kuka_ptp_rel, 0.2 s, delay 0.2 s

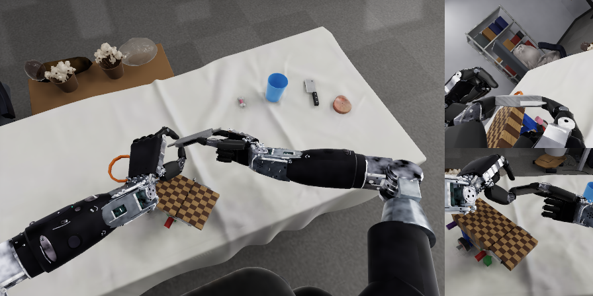R joints -55 -50 61 -97 -109 -4 -30, 444 -99 170, 54 84 2, 59 -37 -72, 54, tips 28 2 146, 17 77 143, 2 26 75, -14 30 76, -32 34 79. L joints -93 40 -91 -91 49 35 42, 437 -38 192, 48 -69 -54, 78 5 62, 19, tips -16 27 139, -5 70 135, 6 33 70, 22 35 69, 39 39 70. Camera 125 -7 764, 41 -18 -89, -39 -92 1

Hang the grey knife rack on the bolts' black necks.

R: GRIP(6.5)
L: PTP_REL {A1 1.29, A2 -0.50, A3 0.97, A4 0.56, A5 -1.28, A6 0.29, A7 -0.48}
L: GRIP(26.0)
